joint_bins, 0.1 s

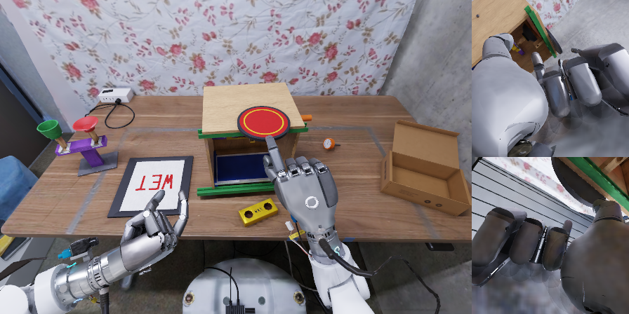R joints -84 -35 -36 -122 -98 -40 -54, 354 -38 288, 98 18 -1, -1 0 -100, 41, tips -61 -139 230, -60 -191 232, -20 -142 134, -1 -145 130, 17 -145 120. L joints 115 45 -9 -119 157 48 42, 298 172 215, 94 -9 34, -18 -95 25, 35, tips -77 146 216, -78 192 217, -35 150 115, -16 152 116, 7 157 113. Camera 42 28 609, 68 1 -74, 0 -100 -1

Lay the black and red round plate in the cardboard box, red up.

128 127 128 128 129 128 128 106 128 128 128 128 128 128 128 128 128 128 128 128 128 128 128 128 128 128 128 128 128 128 90 128 128 128 128 128 128 128 128 128 128 128 128 128 128 128
